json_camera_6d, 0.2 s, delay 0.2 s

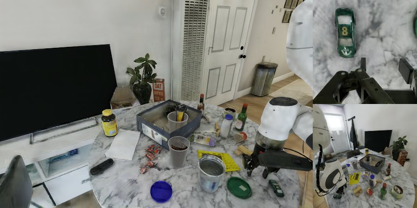R 426 300 638, 3 90 43, -98 -5 19, 55. Camera 579, -3 -90 -44
{"arm": {"position": [0.426, 0.300, 0.638], "rotation": [-0.189, 0.430, -0.883, -0.981, -0.051, 0.185], "gripper": 0.055}}

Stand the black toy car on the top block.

{"arm": {"position": [0.428, 0.269, 0.621], "rotation": [-0.189, 0.424, -0.886, -0.982, -0.057, 0.183], "gripper": 0.055}}
